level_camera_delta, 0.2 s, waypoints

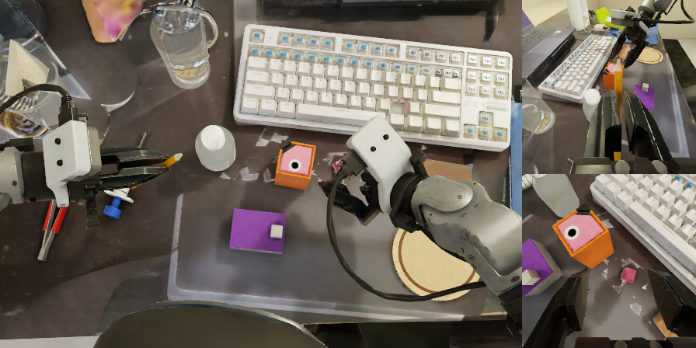R 102 677 165, -54 72 44, 72 11 69, 60. L -108 577 146, 94 30 18, 18 1 -98, 7. Camera 729, 0 97 23, 100 0 0

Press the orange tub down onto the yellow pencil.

R499496502511484510501 L500500500500500500493
